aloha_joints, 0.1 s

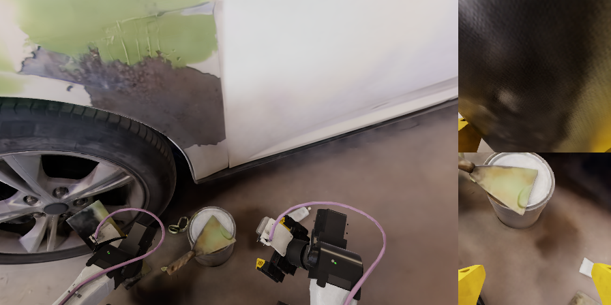R joints -20 50 64 -84 -37 -75, 170 -188 253, 47 46 -75, 83 -53 20, 94. L joints -23 56 34 -54 -43 -64, 201 268 121, 43 57 -70, 75 -66 -7, 88. Camera -43 -56 872, 65 -4 -76, -2 -100 3
[-0.396, 0.981, 0.597, -0.936, -0.757, -1.122, 0.93, -0.355, 0.869, 1.118, -1.460, -0.639, -1.314, 1.00]

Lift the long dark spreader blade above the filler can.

[-0.617, 0.905, 0.626, -1.180, -0.906, -1.453, 0.79, -0.355, 0.869, 1.118, -1.460, -0.639, -1.314, 1.00]
